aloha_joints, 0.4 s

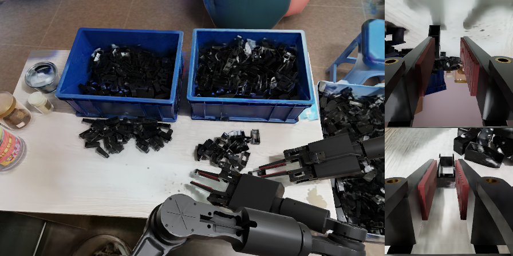R joints -62 89 99 -74 72 85 -78, 465 52 26, -10 86 -50, 99 12 -1, 18. L joints 10 101 1 -60 -59 126 22, 435 234 38, 36 79 -50, -91 42 -1, 27. Camera 244 209 754, 43 6 -90, 5 -100 -5
[0.171, 1.767, 0.019, -1.045, -1.025, 2.207, 0.386, 0.32, -1.090, 1.548, 1.727, -1.300, 1.255, 1.484, -1.367, 0.21]

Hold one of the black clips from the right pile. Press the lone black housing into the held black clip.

[0.175, 1.774, 0.021, -1.035, -1.023, 2.200, 0.384, 0.33, -1.093, 1.552, 1.724, -1.298, 1.255, 1.478, -1.374, 0.00]
